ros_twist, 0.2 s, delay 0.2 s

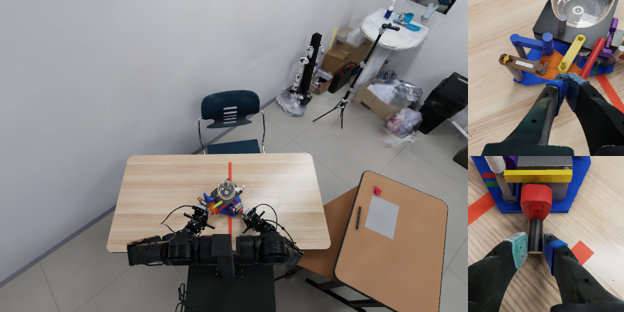R 265 -81 20, 59 58 -56, 70 -72 -1, 13. L 245 111 164, 77 -36 -53, -42 -91 -1, 0. Camera -172 -30 1359, 53 0 -85, -1 -100 -1

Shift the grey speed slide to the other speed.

right_twist: {linear: {x: 0.000, y: 0.000, z: 0.000}, angular: {x: 0.00, y: 0.00, z: 0.00}}
right_gripper: {position: 0.010}
left_twist: {linear: {x: -0.018, y: -0.122, z: -0.067}, angular: {x: -0.04, y: -0.09, z: -0.05}}
left_gripper: {position: 0.000}
